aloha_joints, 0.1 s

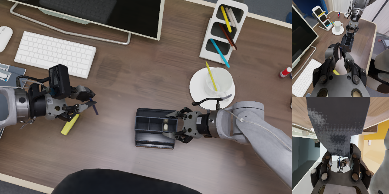R joints -18 -44 -1 -91 137 46 -8, 362 -29 149, -12 80 -59, -99 -16 -1, 49. L joints 115 -18 -111 -129 22 -32 -21, 343 175 327, 41 -80 -43, -89 -46 0, 6. Camera 190 -4 1034, 27 7 -96, 25 -97 0
[2.011, -0.315, -1.936, -2.257, 0.386, -0.563, -0.375, 0.05, -0.315, -0.761, -0.026, -1.589, 2.397, 0.799, -0.137, 0.41]

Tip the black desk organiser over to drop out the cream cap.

[2.011, -0.315, -1.936, -2.257, 0.386, -0.563, -0.375, 0.00, -0.253, -0.670, -0.002, -1.726, 2.290, 0.808, -0.146, 0.05]
